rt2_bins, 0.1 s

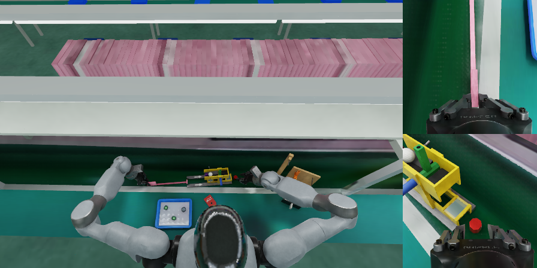R 489 -182 64, 42 44 -80, 72 -69 0, 39. L 443 425 34, 3 -32 -95, -100 -10 0, 12. Camera -81 37 1383, 57 3 -82, 2 -100 -2

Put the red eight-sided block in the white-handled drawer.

0 128 128 128 128 128 128 155 128 131 128 128 128 128 255
